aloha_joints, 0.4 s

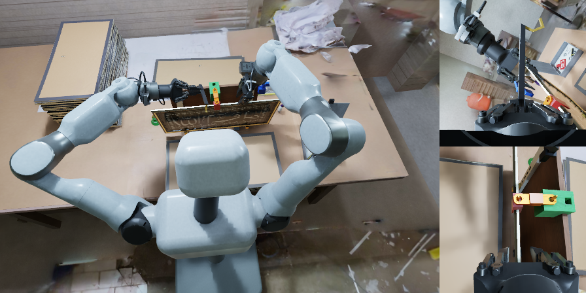R joints -74 -71 40 92 86 -5 -65, 486 -168 355, 20 28 -94, 98 1 21, 39. L joints 98 43 -76 -102 -50 -33 23, 482 -15 443, 18 -94 -28, -43 18 -89, 11. Camera -193 -37 1215, 47 -3 -88, -9 -100 -1
[1.702, 0.749, -1.318, -1.774, -0.879, -0.571, 0.395, 0.12, -1.295, -1.247, 0.699, 1.601, 1.505, -0.091, -1.143, 0.44]

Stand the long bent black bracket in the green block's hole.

[1.899, 0.817, -1.421, -1.672, -0.819, -0.615, 0.239, 0.00, -1.295, -1.247, 0.699, 1.601, 1.505, -0.091, -1.143, 0.45]
